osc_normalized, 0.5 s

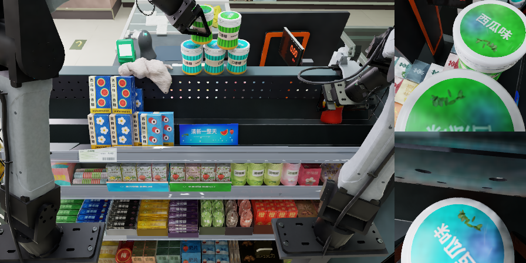R 325 -392 76, 44 13 -89, 12 -99 -9, 80. L 401 -36 265, 25 -69 -68, -95 -31 -3, 50. Camera -244 -3 551, 71 -3 -70, -3 -100 1

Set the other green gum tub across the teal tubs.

[0.004, -0.004, 0.003, -0.005, -0.005, -0.004, -0.60, 0.001, 0.005, -0.001, 0.002, 0.003, 0.001, 0.19]
